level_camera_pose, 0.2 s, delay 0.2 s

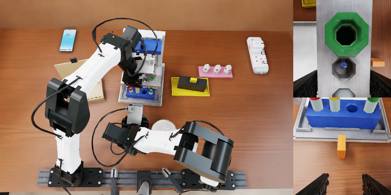R -38 816 281, 9 65 76, 99 -2 -10, 35. L -25 739 414, 37 93 -1, -10 3 -99, 50. Camera 886, 0 91 41, 100 0 0
R490704320509565576599498490035 L494685353537593499490503401050

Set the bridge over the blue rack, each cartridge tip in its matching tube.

R490703320508565576600500490035 L493690353537593499490503401007
